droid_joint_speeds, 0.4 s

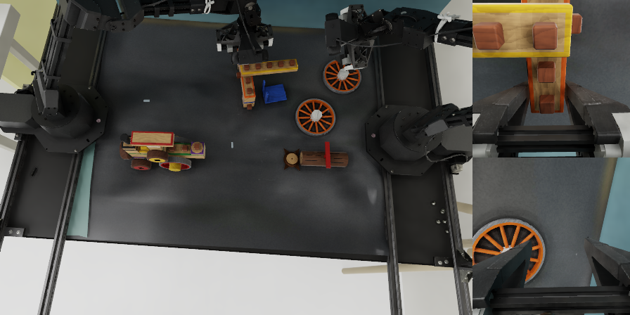R joints -49 -18 51 1 30 -64, 233 -262 105, 33 30 -89, 90 19 40, 54. L joints 25 38 -22 -1 73 105, 219 -7 55, -2 0 -100, -19 98 0, 31. Camera -307 -14 811, 27 1 -96, 7 -100 1

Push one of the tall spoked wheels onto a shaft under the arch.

[-0.12, 0.31, -0.17, 0.01, 0.76, -0.23, 0.16, 0.00, 0.00, 0.00, 0.00, 0.00, 0.00, 1.00]
